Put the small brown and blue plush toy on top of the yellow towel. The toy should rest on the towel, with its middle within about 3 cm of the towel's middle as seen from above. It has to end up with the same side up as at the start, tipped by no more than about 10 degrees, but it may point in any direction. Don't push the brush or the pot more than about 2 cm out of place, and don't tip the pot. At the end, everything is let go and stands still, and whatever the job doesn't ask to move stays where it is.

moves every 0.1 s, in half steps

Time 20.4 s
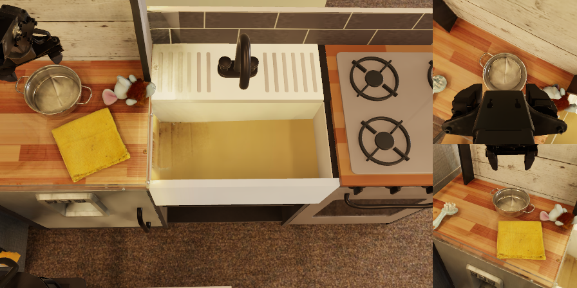C570 R437645333484594530412500453056

R504502502501492498500
R507502499500486496500
R517506502499472493500
R526510502498460490500
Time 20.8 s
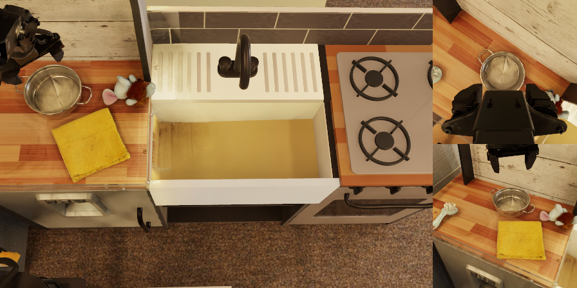C570 R438646333484594529421505439056

R536514505498450487500
R539514507499442486500
R544518507498432483500
R547520509499426481500
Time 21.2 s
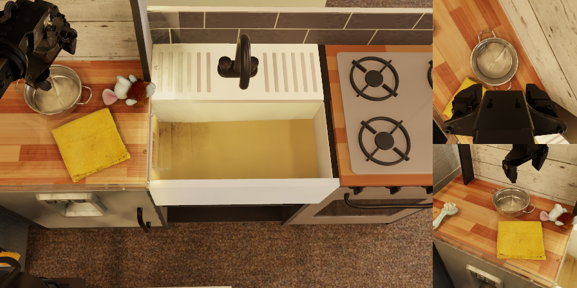C570 R445649334483596521460512409056

R552524509500422479500
R552526509498418478500
R553526508499416477500
R552528509499416477500
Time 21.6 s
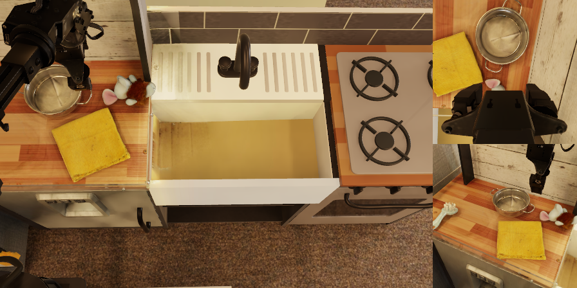C570 R454653337489598513524516404056

R548528508498420478500
R547528509498422478500
R542530506499430481500
R537528506500436482500
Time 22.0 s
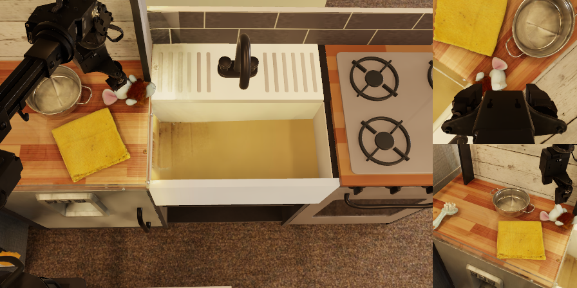C570 R461659338497600508573507432056

R528526503500446484500
R520524504500454487500
R515518501498468490500
R509514500499480493500
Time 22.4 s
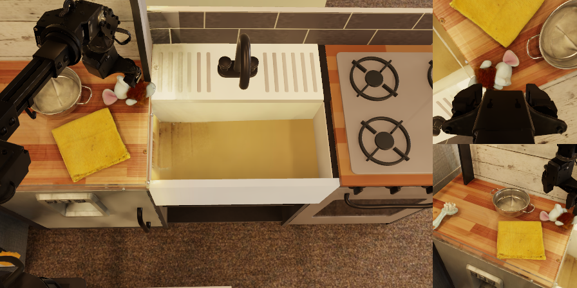C570 R464662339503600509590501457056

R505508498499490497500
R505502498
R504502497
R504502497
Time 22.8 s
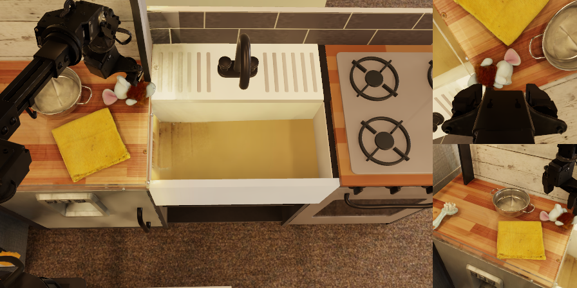C570 R464663339504600509591501459056

R504502497
R505502498
R505502498
R503502499
hold
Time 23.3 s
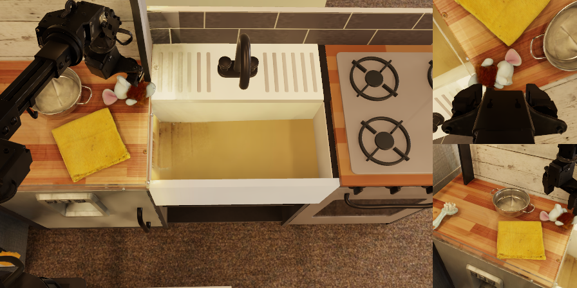C570 R465663339503600509591500460056

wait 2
R499510502
R498518504
R495532504
R494544503
